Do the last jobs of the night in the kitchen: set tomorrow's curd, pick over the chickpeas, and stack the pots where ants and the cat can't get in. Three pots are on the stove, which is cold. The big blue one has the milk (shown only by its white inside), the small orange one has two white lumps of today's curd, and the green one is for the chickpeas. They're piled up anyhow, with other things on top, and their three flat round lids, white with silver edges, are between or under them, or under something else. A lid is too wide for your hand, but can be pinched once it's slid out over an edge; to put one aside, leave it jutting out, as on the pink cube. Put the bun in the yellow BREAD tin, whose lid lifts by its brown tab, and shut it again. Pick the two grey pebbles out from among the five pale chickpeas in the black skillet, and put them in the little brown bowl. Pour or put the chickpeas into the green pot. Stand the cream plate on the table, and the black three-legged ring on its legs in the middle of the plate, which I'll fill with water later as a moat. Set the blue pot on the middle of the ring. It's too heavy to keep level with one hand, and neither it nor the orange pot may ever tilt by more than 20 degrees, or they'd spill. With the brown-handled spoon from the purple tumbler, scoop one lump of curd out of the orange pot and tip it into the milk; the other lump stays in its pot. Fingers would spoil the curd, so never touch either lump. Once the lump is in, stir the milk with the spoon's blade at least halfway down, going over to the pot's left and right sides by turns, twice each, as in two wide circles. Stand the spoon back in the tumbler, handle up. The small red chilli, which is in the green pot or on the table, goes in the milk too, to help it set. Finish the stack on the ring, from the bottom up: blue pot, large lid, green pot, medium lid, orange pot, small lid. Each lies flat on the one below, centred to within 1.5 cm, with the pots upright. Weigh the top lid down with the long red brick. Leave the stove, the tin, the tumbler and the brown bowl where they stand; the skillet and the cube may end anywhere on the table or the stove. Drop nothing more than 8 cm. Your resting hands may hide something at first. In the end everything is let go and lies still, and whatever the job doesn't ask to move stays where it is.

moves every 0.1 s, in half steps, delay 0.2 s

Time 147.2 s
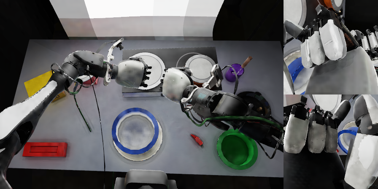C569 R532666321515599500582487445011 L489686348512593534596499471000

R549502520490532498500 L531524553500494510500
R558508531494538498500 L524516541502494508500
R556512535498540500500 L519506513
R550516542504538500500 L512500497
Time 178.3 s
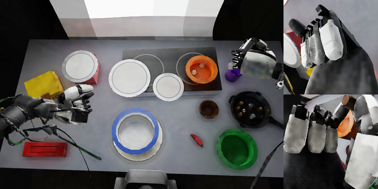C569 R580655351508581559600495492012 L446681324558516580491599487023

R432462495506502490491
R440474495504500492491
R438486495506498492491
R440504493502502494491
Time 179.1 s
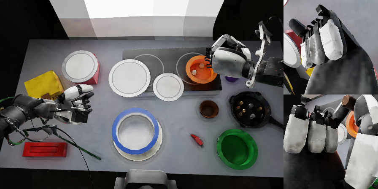C569 R560649349517579560599487489012 L446681324558516580491599487023

R476506499502500496491
R476508497
R476506497
R480506497498500498491
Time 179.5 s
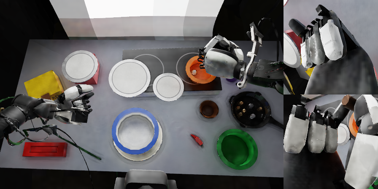C569 R555650349519577560598485488012 L446681324558516580491599487023

R482506499
R480502499
R480502499
R488502499
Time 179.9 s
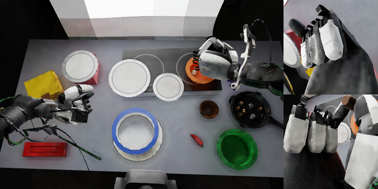C569 R552652349520578559598484488012 L446681324558516580491599487023

R494502498
hold
hold
hold
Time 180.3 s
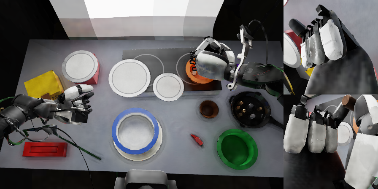C569 R551652349520578559598484488012 L446681324558516580491599487023

hold
R498522498498502500491
R500540496498504500491
R498536494496504500491
R496532496
R498526500
R500530498
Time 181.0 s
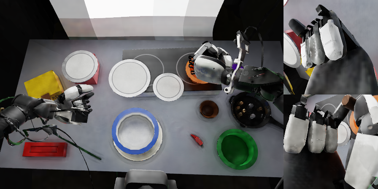C569 R551658348521578559598484487012 L446681324558516580491599487023

R502522500
R502518502
R502516502
R500512502
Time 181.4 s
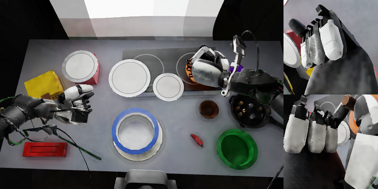C569 R550662348521578559598484487012 L446681324558516580491599487023

R500514500
R500514502
R502514500
R502506502
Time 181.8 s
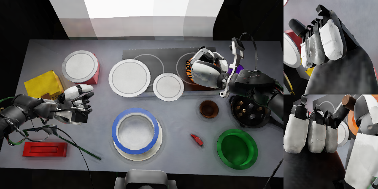C569 R550664348521578559598484487012 L446681324558516580491599487023

R502506500
R500506500
R500506500
R500504500
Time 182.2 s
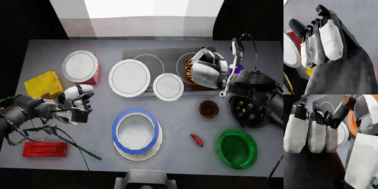C569 R550665348520578559598485487012 L446681324558516580491599487023

R500506500
R500504498
R500504498
R500500498
R500494498
R488494501498500502491
R478496505
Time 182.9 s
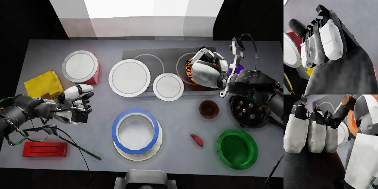C569 R550665348521579558598484487012 L446681324558516580491599487023

R480496503
R474496501
R470496501
R466496500
